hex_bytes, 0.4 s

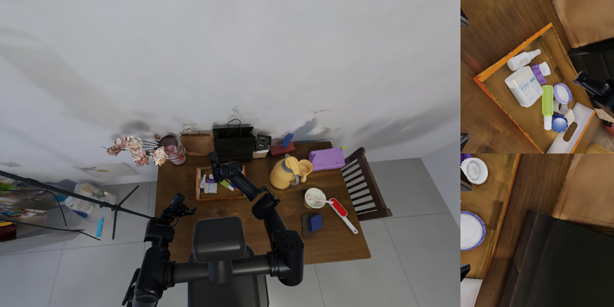R -74 1187 430, 8 90 43, 94 -21 26, 80. L -265 1161 218, 42 72 55, 80 0 -60, 107. Camera 1308, -1 91 42, 100 2 0

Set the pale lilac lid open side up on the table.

72E838A0A68095C8C641E800800800800800800000
